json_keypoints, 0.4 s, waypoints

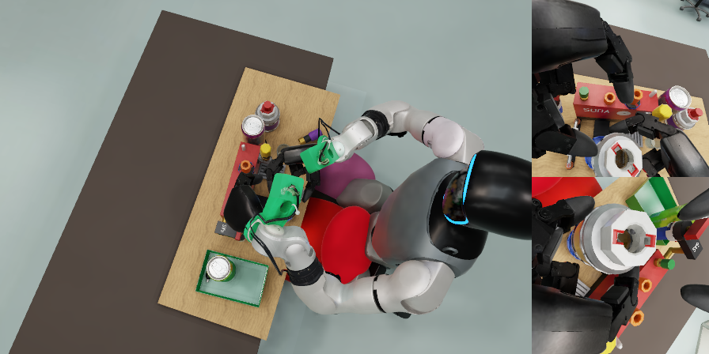R 288 29 191, -10 86 -51, 99 11 -1, 63, tips -1 48 135, -4 122 128, -42 41 60. L 325 50 256, -29 -56 -78, -90 44 1, 53, tips 0 -52 132, -3 -116 128, -42 -41 59. Camera 259 236 1110, 9 -24 -97, -93 -36 0
{"right": {"points": [300.0, -73.3, 251.5, 246.7, 25.0, 191.2, 329.5, 34.0, 190.2], "thumb": [-1.3, 47.7, 135.5], "index": [-4.1, 121.8, 128.5], "middle": [-42.2, 41.3, 59.8]}, "left": {"points": [359.1, 117.0, 349.2, 292.0, 66.1, 256.3, 357.4, 33.8, 255.4], "thumb": [0.3, -52.4, 132.4], "index": [-3.0, -115.9, 127.9], "middle": [-42.4, -40.7, 59.1]}}

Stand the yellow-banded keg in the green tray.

{"right": {"points": [300.5, -72.9, 252.8, 269.2, 27.9, 192.2, 308.3, 32.2, 192.0], "thumb": [-1.2, 47.9, 135.5], "middle": [-42.2, 41.3, 59.7]}, "left": {"points": [339.9, 124.3, 342.3, 265.8, 66.1, 257.9, 336.9, 30.0, 258.1], "thumb": [0.4, -52.7, 132.4], "index": [-2.8, -115.3, 127.8]}}
